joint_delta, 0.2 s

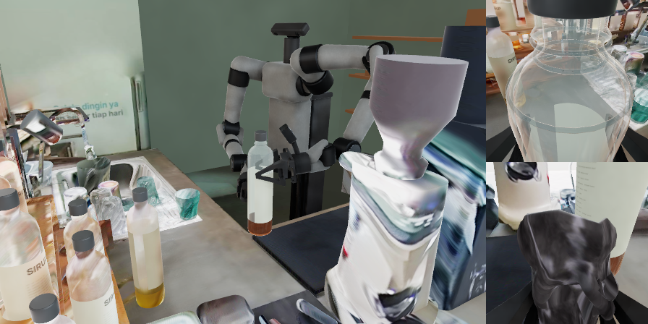R joints -10 8 -65 -93 9 5 -10, 331 291 126, 24 96 -14, 97 -24 1, 44. L joints -42 101 -78 -108 76 -45 -28, 396 356 258, 85 -51 -16, -51 -86 1, 65. Camera 947 1093 618, -53 -78 -34, -83 56 0

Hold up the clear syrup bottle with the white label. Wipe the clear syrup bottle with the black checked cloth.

R475510457508498494406456 L511526470499514463559460
